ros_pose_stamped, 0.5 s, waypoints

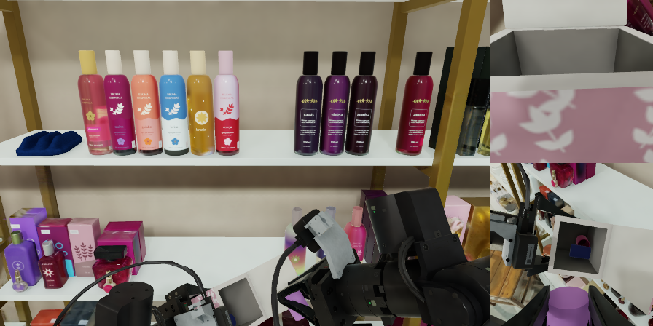R 246 -76 188, 55 68 -48, 78 -63 -2, 26. L 335 40 61, 71 -66 -24, -60 -40 -69, 83. Camera -124 -7 498, 95 -1 -32, -1 -100 0
right_pose: {position: {x: 0.2463, y: -0.0763, z: 0.1875}, orientation: {x: -0.780, y: -0.365, z: -0.455, w: 0.225}}
right_gripper: {position: 0.0258}
left_pose: {position: {x: 0.3353, y: 0.0396, z: 0.0611}, orientation: {x: -0.567, y: 0.548, z: -0.615, w: 0.015}}
left_gripper: {position: 0.0834}

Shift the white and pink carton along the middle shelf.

right_pose: {position: {x: 0.2584, y: -0.0604, z: 0.1775}, orientation: {x: -0.773, y: -0.366, z: -0.467, w: 0.227}}
right_gripper: {position: 0.0000}
left_pose: {position: {x: 0.3173, y: 0.0358, z: 0.0871}, orientation: {x: -0.509, y: 0.565, z: -0.640, w: 0.105}}
left_gripper: {position: 0.0698}
